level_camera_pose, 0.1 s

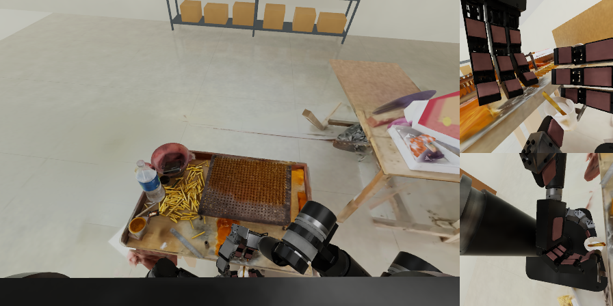R 4 749 148, -90 43 7, 42 90 -12, 117, tips -37 84 168, 68 210 227, 70 237 201, 67 253 166. L 60 921 170, 25 93 28, -97 26 3, 33, tips -21 -98 159, -27 -145 160, -40 -148 123, -38 -167 96. Base. Camera 893, 0 77 64, 100 -1 0
R501687287410543507542590488117t500500500i500500500m500500500r500500500 L515730292525593528403526503033t500500500i500500500m500500500r500500500 B500500500

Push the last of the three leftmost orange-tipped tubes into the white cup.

R501686285410543507542590487117m501500500 L515730292525593528403526503031i500499501
